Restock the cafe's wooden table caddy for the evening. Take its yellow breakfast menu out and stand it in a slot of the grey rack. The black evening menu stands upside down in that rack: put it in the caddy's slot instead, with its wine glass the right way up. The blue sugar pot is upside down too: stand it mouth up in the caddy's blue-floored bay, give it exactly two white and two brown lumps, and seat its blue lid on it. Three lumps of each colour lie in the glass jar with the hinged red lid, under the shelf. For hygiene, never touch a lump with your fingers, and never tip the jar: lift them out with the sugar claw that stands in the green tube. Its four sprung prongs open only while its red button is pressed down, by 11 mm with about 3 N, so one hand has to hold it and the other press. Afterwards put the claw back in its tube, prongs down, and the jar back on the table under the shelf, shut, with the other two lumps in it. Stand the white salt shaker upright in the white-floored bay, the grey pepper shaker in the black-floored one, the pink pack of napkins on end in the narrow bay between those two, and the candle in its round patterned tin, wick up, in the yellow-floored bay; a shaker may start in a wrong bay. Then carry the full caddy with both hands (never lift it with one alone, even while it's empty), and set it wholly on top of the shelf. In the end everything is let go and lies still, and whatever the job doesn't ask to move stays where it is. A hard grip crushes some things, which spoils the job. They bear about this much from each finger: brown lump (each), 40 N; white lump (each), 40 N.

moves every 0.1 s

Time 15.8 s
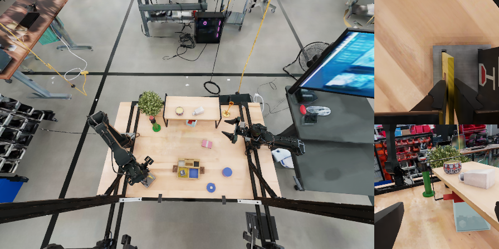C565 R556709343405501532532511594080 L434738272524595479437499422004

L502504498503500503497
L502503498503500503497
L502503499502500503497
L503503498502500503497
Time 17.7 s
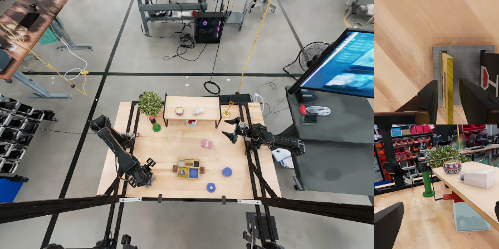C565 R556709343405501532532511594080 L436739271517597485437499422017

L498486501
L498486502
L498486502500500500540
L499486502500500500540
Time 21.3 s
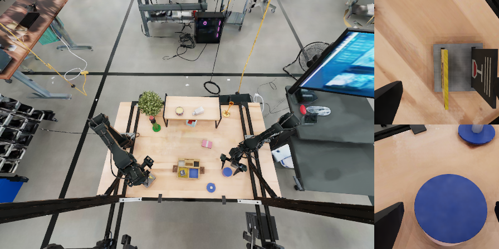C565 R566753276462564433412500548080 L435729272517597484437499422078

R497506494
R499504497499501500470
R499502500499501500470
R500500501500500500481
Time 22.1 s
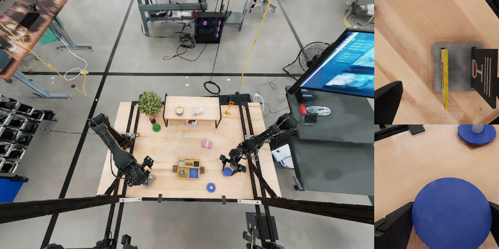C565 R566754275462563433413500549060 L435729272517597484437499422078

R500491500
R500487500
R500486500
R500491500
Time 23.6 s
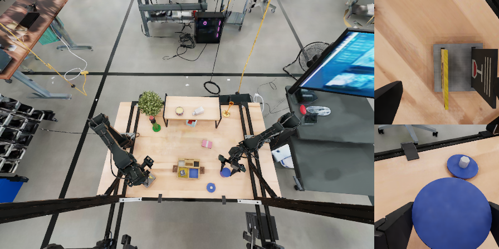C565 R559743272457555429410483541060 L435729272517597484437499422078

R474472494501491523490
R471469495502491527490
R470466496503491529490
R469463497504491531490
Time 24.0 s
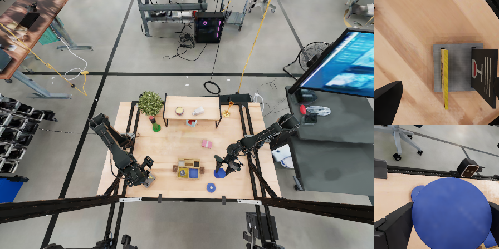C565 R547730270449540424418450529060 L435729272517597484437499422078

R469461498505491534490
R469459500507492536490
R470458503508493537490
R471459504509495538490
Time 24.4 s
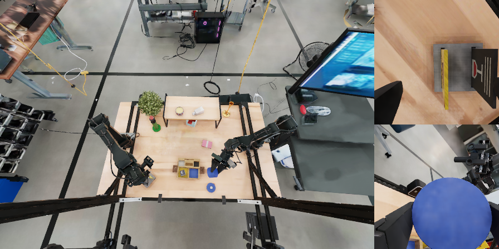C565 R535713270443520420450414514060 L435729272517597484437499422078

R473459506510496539490
R476460508511497539490
R478461510512499538490
R481464510513500537490
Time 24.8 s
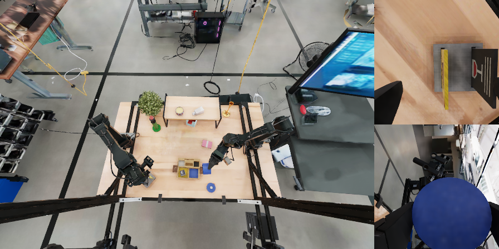C565 R525697273440501420501400498060 L435729272517597484437499422078

R483467510512501536490
R486470511512501534490
R488472511512502531490
R490476510511503529490
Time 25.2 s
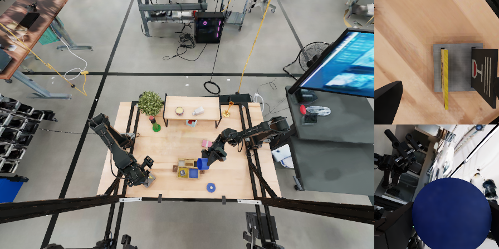C565 R520686277442488419541410484060 L435729272517597484437499422078

R493480508510503526490
R494483508508503521490
R495487507507502517490
R497491505505502512490
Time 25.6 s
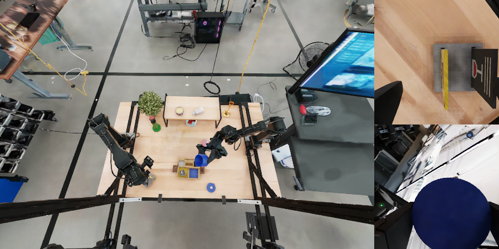C565 R518679280444480419565430472060 L435729272517597484437499422078

R498495502503501507490
hold
hold
hold
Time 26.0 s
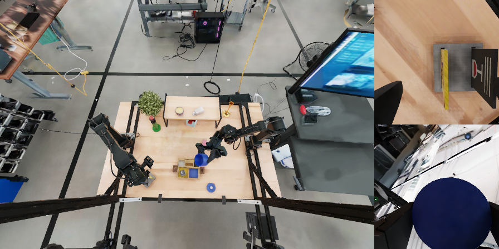C565 R517678281445479419570435470060 L435729272517597484437499422078

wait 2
L509495498499500497500
L533483492496498488500
L565463486492495477500
L590443489491492467500
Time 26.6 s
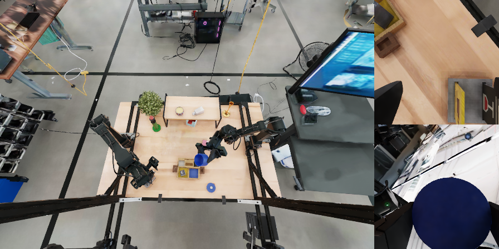C565 R517678281445479419569435470060 L447723269532593480439504421078

L604423501492488460500
L605410517494484458500
L594405532496481460500
L575410540497480464500
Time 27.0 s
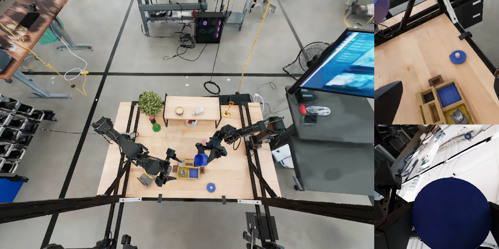C565 R517678281445479419570435470060 L491686275583554486469525408078

L552427539499483472500
L529454528500489483500
L511482512500495494500
L502497501
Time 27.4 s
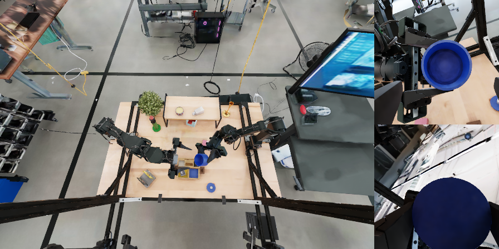C565 R517678281445479419570435470060 L502670284594535498487530405078

hold
hold
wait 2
L505500500
L510499500
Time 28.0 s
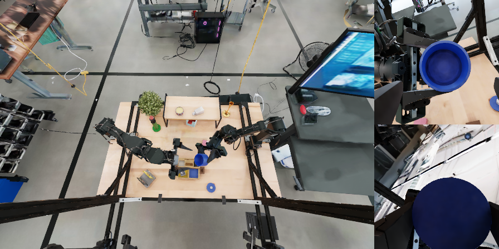C565 R517678281445479419570435470060 L503670283594535498487529405078

L508500500
L507502500
L508502500
L509502500
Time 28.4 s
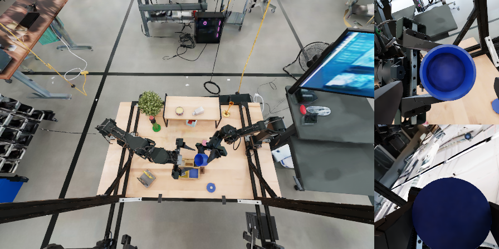C565 R517678281445479419569435470060 L507671284593535498487529405078

L505501500
L504501500
L505501499
L506502500
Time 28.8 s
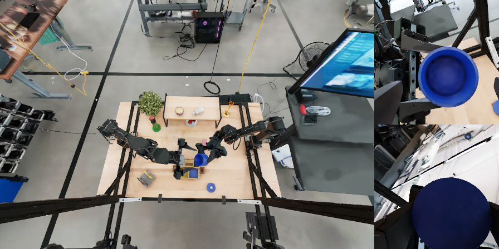C565 R517678281445479419569435470060 L509672283593535498487529405078

L506502500
L504501500
L504500500
L505502500
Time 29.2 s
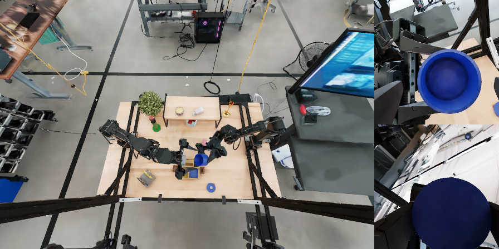C565 R517678281445479419569435470060 L510673283593535498487529405078

L505501500
L504502500
L505502500
L503501500
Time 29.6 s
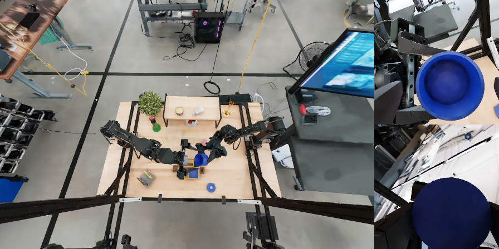C565 R517678281445479419569435470060 L512673283593536498487529405078

L503502500
L504501500
L505502500
L504502499
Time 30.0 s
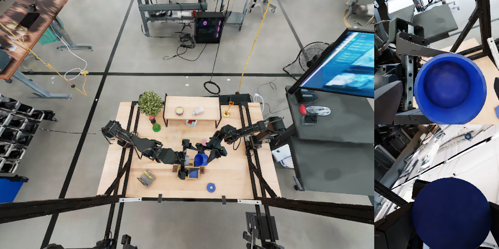C565 R517678281445479419569435470060 L514674283593536498487529405078

L502500500500501500471
L501501500500501500471
L501500500500501500481
L500500500500500500491
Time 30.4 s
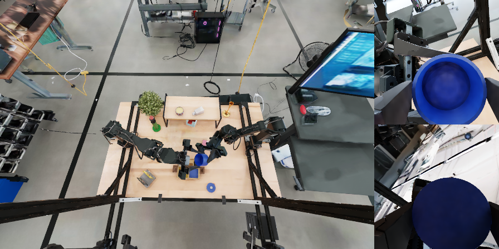C565 R517678281445479419569435470060 L514674283593536497486529405060

L500500500500500500491
L500500501500500500491
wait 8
R500501500500500500518
R500500501500500500518
R501500500500500500513
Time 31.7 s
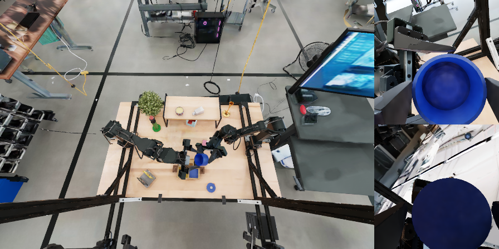C565 R517678281445479419569435470075 L514674283593536497486529405060

hold
hold
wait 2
R503502505
R506503510
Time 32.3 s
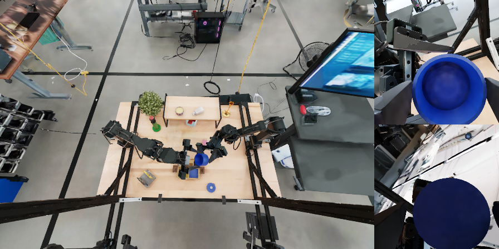C565 R518679282445479419569435470076 L514674283593536497486529405060

R508504512
R508503510
R506503508
R505502506
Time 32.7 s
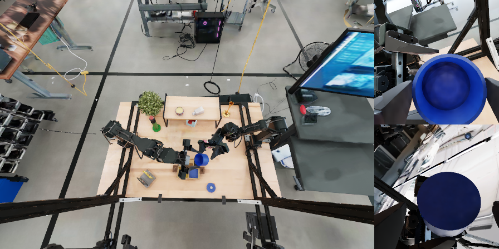C565 R521680286445479419569435470076 L514674283593536497486529405060

R504501505
R503501505500500500460
R503502504500500500460
R503501504500500500460
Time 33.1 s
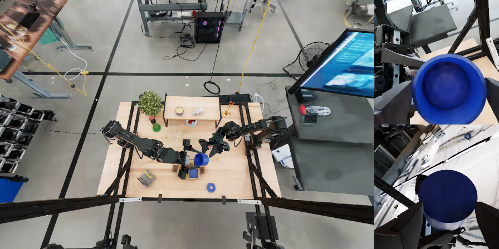C565 R522680287445479419569435470039 L514674283593536497486529405060

R503501504500500500460
R502501504500500500468
R501501502500500500484
hold
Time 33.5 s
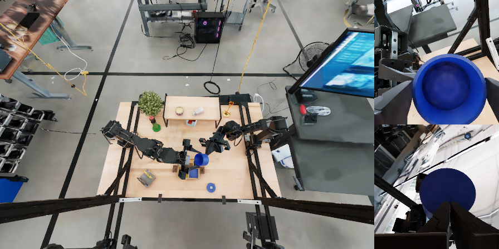C565 R523680289445479419570435470000 L514674283593536497486529405060

hold
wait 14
R500503500499500497500
R501512500495501491500
R502525500491501483500
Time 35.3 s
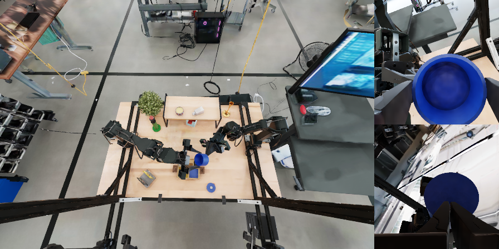C565 R523683289443480420564428472000 L514674283593536497486529405060

R504536501486502475500
R507545502483503469500
R510552503481504465500
R515555503480505464500
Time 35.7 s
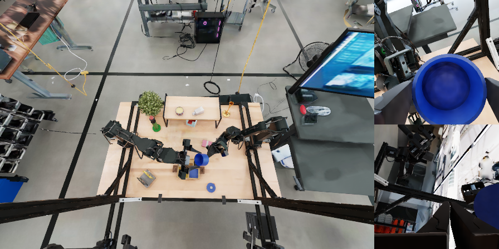C565 R527702289432489427526404491000 L514674283593536497486529405060

R518555504480506464500
R521553505481507465500
R523549506483508469500
R522541506485508474500
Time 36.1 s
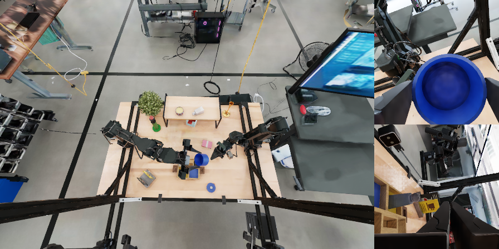C565 R535722292424505436481403515000 L514674283593536497486529405060

R518530505489506480500
R511518503494504488500
R504508501498502495500
R501502500
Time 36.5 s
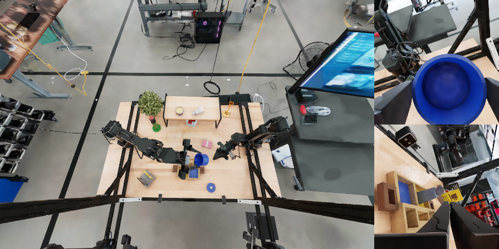C565 R539728293422511439468408524000 L514674283593536497486529405060

hold
hold
hold
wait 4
L504515495500501504490
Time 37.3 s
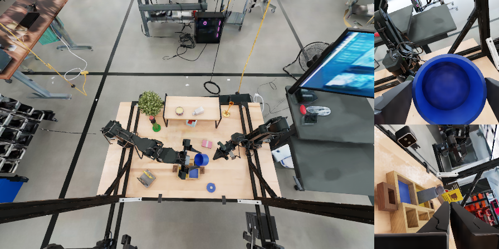C565 R539728293422511439468408524000 L514675283593536497486529405060

L512556487499504516490
L515605480498507532490
L505638478496507544490
L490640484494503547490
